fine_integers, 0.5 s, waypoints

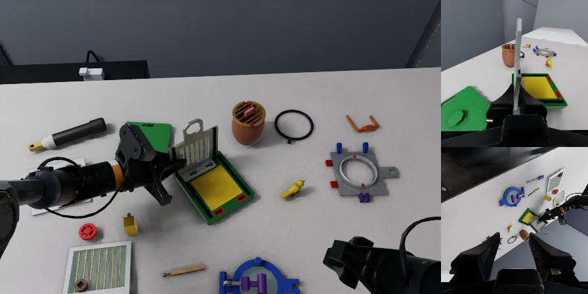R 140 -163 234, 47 29 -83, 30 83 46, 59. L 430 75 68, 45 -81 -37, -87 -49 0, 6. Camera -8 16 719, 59 -4 -81, -6 -100 0
13998,-16315,23366,5774,26041,5625,5868,43029,7501,6848,19084,-11184,12940,600

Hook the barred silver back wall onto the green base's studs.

13996,-16310,23363,5779,26047,5617,5914,43022,7609,7616,19027,-10927,13223,0
